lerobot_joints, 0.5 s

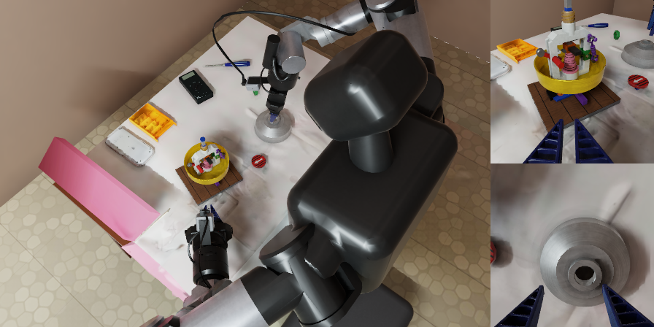R joints -85 -74 96 -99 -93 52 -72, 392 -272 99, 14 12 -98, 43 -90 -5, 58. L joints -40 77 -97 -117 -93 44 -54, 324 128 128, 67 -70 -24, -72 -69 0, 13. Camera -42 415 1153, 32 -39 -86, -78 -62 -1
{"right_j1.pos": -84.8, "right_j2.pos": -74.5, "right_j3.pos": 95.7, "right_j4.pos": -99.1, "right_j5.pos": -93.2, "right_j6.pos": 51.5, "right_j7.pos": -72.1, "right_grip.pos": 56, "left_j1.pos": -39.8, "left_j2.pos": 76.8, "left_j3.pos": -97.5, "left_j4.pos": -117.4, "left_j5.pos": -92.7, "left_j6.pos": 44.1, "left_j7.pos": -54.3, "left_grip.pos": 13}

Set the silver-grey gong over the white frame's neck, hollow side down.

{"right_j1.pos": -84.8, "right_j2.pos": -75.5, "right_j3.pos": 96.9, "right_j4.pos": -100.8, "right_j5.pos": -89.4, "right_j6.pos": 51.1, "right_j7.pos": -73.3, "right_grip.pos": 56, "left_j1.pos": -39.8, "left_j2.pos": 76.8, "left_j3.pos": -97.5, "left_j4.pos": -117.4, "left_j5.pos": -92.7, "left_j6.pos": 44.1, "left_j7.pos": -54.3, "left_grip.pos": 12}
